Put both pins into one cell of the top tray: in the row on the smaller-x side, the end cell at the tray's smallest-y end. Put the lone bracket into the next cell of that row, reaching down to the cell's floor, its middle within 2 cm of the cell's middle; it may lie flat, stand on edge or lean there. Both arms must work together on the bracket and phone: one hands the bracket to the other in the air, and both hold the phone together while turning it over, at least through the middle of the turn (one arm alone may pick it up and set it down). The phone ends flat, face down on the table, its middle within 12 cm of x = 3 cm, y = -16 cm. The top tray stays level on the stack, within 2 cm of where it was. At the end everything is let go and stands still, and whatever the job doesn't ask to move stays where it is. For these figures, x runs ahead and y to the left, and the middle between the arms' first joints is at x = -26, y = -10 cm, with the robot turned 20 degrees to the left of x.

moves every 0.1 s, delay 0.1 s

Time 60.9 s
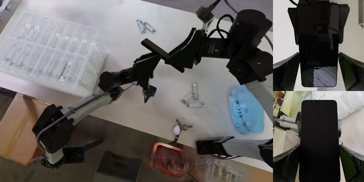C576 R524604307403518518525570567076 L521604308590457511525570567076

R499489499508502501490 L503500497505501503490
R499489499507502501490 L503500496505501503490
R499489499506503501490 L503500497504501503490
R499491500505503501490 L503502498502501503490
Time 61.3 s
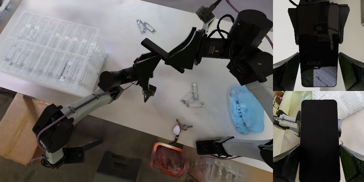C576 R524603307403518518525568569076 L521604308590457509525567570076

R499493502503503501490 L503504499
R499496503 L503507501
R500497503 L504508501498500503490
R500497503 L504507501498500503490
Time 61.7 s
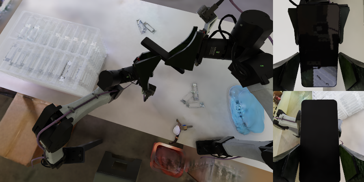C576 R524602306403517519526566571076 L520602307590457507526565572076

R500497503 L504507501498500502490
R500497503 L504507501498500502490
R500497503 L504507501498500502490
R500497503 L503507501498500502490
R500497503 L503507501498500502490
R500498503 L503507501498500502490
R500498502 L503507501498500502490
R500498502 L503506500
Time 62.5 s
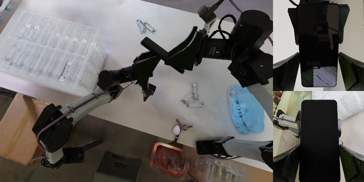C576 R524602307403517519526565571076 L520602307590457507525565572076

R500498502 L503506500
R500498502 L503506500
R500498502 L503506500
R501498502 L503505500
R501498502 L503506500
R501498502 L503506500
R501498501 L503506500
R501498501 L503506500
R501499501 L503506500
R501499501 L503506500
R501499501 L503505500
R501499501 L503505501499500502514
